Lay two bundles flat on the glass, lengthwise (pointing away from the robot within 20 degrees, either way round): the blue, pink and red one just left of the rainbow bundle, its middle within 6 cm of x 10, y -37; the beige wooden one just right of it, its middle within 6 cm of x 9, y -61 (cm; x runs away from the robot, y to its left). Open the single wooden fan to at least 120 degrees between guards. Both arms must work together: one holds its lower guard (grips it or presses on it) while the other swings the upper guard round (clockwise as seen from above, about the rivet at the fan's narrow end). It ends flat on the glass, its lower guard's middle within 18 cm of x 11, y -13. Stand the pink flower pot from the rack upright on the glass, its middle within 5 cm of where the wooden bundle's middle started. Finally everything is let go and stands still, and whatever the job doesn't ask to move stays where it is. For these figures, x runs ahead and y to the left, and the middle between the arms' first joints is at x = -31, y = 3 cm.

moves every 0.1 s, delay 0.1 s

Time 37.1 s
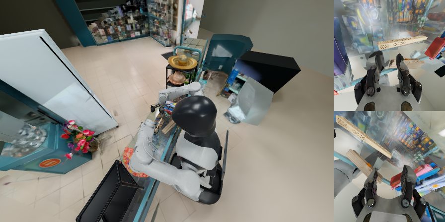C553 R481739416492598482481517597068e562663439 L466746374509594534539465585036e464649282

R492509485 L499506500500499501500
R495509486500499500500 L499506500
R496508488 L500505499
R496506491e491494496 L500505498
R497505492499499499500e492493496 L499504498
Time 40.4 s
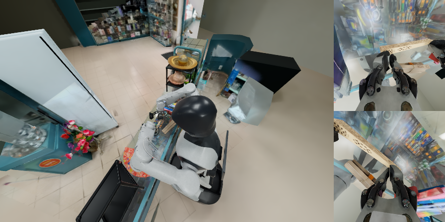C553 R477754405493598480477518596000e552664437 L465753373508594534539466586000e463653284

R501504501
R501504501
R501504501
R501504501
R501504502
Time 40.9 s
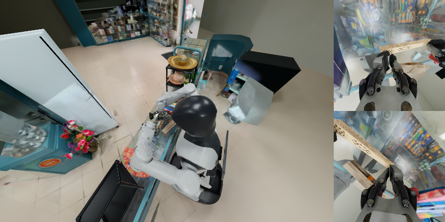C553 R477755405493598480477518596000e552665437 L465753374508594534539466585000e463653284

R501503502
R501504502
R500500500
hold
hold
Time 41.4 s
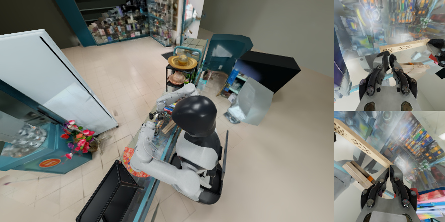C553 R476755405493598480476518596000e551665437 L465753374508594534539466585000e463653284

hold
R500502501
R500503501
R500503501500508500500
R499502502500515500500
R500502502499517500500 L500502500
R500502502499517500500 L500503500
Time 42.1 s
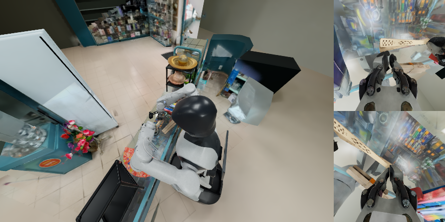C553 R475755406490598481491518598000e552665437 L465753374508594534539466585000e463653284

R500502502500517500500 L501505499
R500502501500516500500 L501506499
R500502501499516499500 L501508499
R501502501499517499500 L501508498
R501502502500517500500e507510504 L501507498
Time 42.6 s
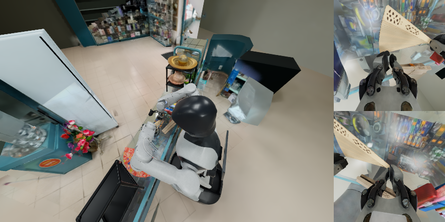C553 R474755407485598485522518596000e554666438 L466755374508594534539466585000e463654284

R501502501500517500500e507511504 L500506498
R500498499499509500500 L500504499
R501494499 L500502499
R496494495
R492495491
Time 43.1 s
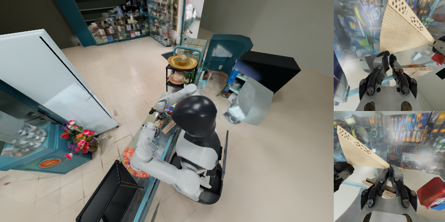C553 R474754407483598488539518590000e556669439 L466757374508594534539466585000e463655285

R491497490
R493498493
R494499494
R494499495
R494499495
